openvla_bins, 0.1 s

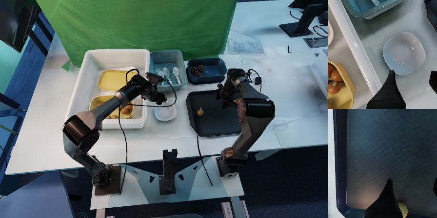R 320 -36 958, 0 53 85, 28 82 -51, 60. L -38 -49 852, 21 19 96, 90 34 -27, 51. Camera 893, -1 -51 -86

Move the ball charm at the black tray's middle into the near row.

109 133 125 127 128 128 165 105 128 125 125 122 118 133
